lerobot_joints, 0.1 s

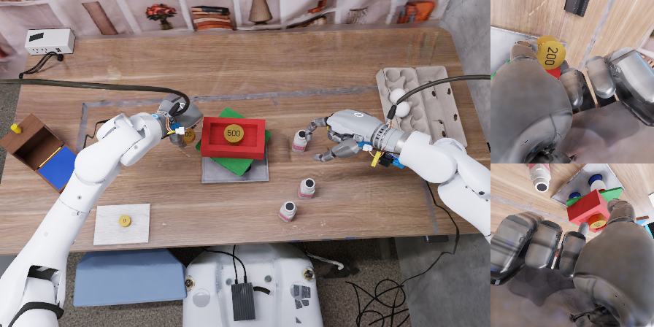R joints -66 -73 1 -118 7 7 28, 465 -164 216, -10 49 -87, -98 -21 0, 39, tips -53 -139 232, -49 -187 233, -19 -137 131, 1 -142 128, 18 -151 119. L joints 30 48 28 -115 46 -15 -53, 549 155 153, 12 32 -94, 93 -37 -1, 39, tips -81 141 222, -82 192 223, -42 139 132, -21 145 131, -2 149 119. Camera 102 24 1036, 37 -2 -93, -6 -100 0
{"right_j1.pos": -66.4, "right_j2.pos": -72.6, "right_j3.pos": 1.2, "right_j4.pos": -118.1, "right_j5.pos": 7.1, "right_j6.pos": 7.4, "right_j7.pos": 28.5, "right_grip.pos": 42, "right_thumb_x.pos": -53.1, "right_thumb_y.pos": -138.6, "right_thumb_z.pos": 232.4, "right_index_x.pos": -49.3, "right_index_y.pos": -187.3, "right_index_z.pos": 232.7, "right_middle_x.pos": -19.0, "right_middle_y.pos": -137.5, "right_middle_z.pos": 131.1, "right_ring_x.pos": 0.7, "right_ring_y.pos": -142.0, "right_ring_z.pos": 128.3, "right_little_x.pos": 18.1, "right_little_y.pos": -150.6, "right_little_z.pos": 119.0, "left_j1.pos": 30.0, "left_j2.pos": 47.7, "left_j3.pos": 27.7, "left_j4.pos": -114.6, "left_j5.pos": 45.6, "left_j6.pos": -15.1, "left_j7.pos": -53.4, "left_grip.pos": 41, "left_thumb_x.pos": -80.9, "left_thumb_y.pos": 140.6, "left_thumb_z.pos": 222.1, "left_index_x.pos": -81.9, "left_index_y.pos": 191.9, "left_index_z.pos": 222.8, "left_middle_x.pos": -41.7, "left_middle_y.pos": 138.6, "left_middle_z.pos": 131.6, "left_ring_x.pos": -20.7, "left_ring_y.pos": 144.7, "left_ring_z.pos": 131.4, "left_little_x.pos": -1.7, "left_little_y.pos": 149.2, "left_little_z.pos": 119.3}

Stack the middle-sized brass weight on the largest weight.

{"right_j1.pos": -66.4, "right_j2.pos": -72.6, "right_j3.pos": 1.2, "right_j4.pos": -118.1, "right_j5.pos": 7.1, "right_j6.pos": 7.4, "right_j7.pos": 28.5, "right_grip.pos": 45, "right_thumb_x.pos": -53.1, "right_thumb_y.pos": -138.7, "right_thumb_z.pos": 232.3, "right_index_x.pos": -49.2, "right_index_y.pos": -186.9, "right_index_z.pos": 232.6, "right_middle_x.pos": -19.0, "right_middle_y.pos": -137.4, "right_middle_z.pos": 131.3, "right_ring_x.pos": 0.7, "right_ring_y.pos": -142.0, "right_ring_z.pos": 128.3, "right_little_x.pos": 18.1, "right_little_y.pos": -150.6, "right_little_z.pos": 119.0, "left_j1.pos": 23.5, "left_j2.pos": 39.5, "left_j3.pos": 34.0, "left_j4.pos": -114.0, "left_j5.pos": 48.4, "left_j6.pos": -13.4, "left_j7.pos": -58.3, "left_grip.pos": 26, "left_thumb_x.pos": -81.2, "left_thumb_y.pos": 139.8, "left_thumb_z.pos": 222.2, "left_index_x.pos": -81.9, "left_index_y.pos": 191.7, "left_index_z.pos": 222.8, "left_middle_x.pos": -41.7, "left_middle_y.pos": 138.6, "left_middle_z.pos": 131.5, "left_ring_x.pos": -20.7, "left_ring_y.pos": 144.7, "left_ring_z.pos": 131.4, "left_little_x.pos": -1.7, "left_little_y.pos": 149.2, "left_little_z.pos": 119.3}
